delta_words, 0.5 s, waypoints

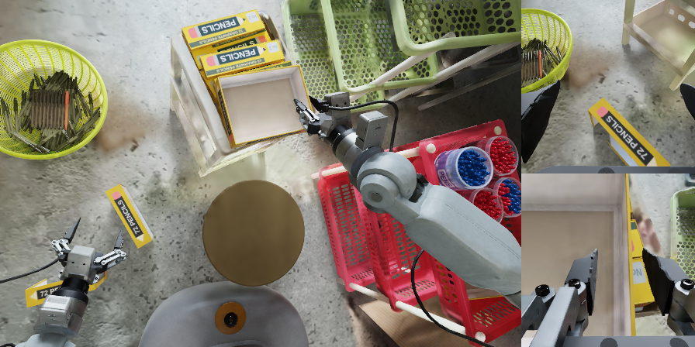R 302 661 260, -21 68 70, 96 0 29, 36. L -149 842 -31, 17 58 79, 98 2 -22, 92. Camera 1253, 28 95 12, 96 -28 0

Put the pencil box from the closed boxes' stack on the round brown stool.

R left 2 down 7 away 8 tipaway 0 close 7
